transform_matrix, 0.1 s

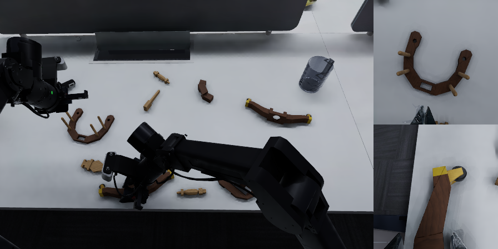R 234 184 26, -24 66 -72, 96 4 -29, 43. L 419 333 165, 42 4 -91, 8 -100 -1, 0. Camera 4 4 707, 54 2 -84, -1 -100 -3
right matrix: 0.162 0.957 -0.240 0.234 0.754 0.037 0.656 0.184 0.636 -0.288 -0.716 0.026; gripper: 0.043
left matrix: 0.904 0.082 0.419 0.419 0.071 -0.997 0.041 0.333 0.421 -0.007 -0.907 0.165; gripper: 0.000

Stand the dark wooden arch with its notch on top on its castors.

right matrix: 0.165 0.957 -0.237 0.235 0.751 0.034 0.659 0.185 0.639 -0.287 -0.714 0.027; gripper: 0.037
left matrix: 0.905 0.082 0.418 0.419 0.071 -0.997 0.041 0.333 0.420 -0.007 -0.907 0.165
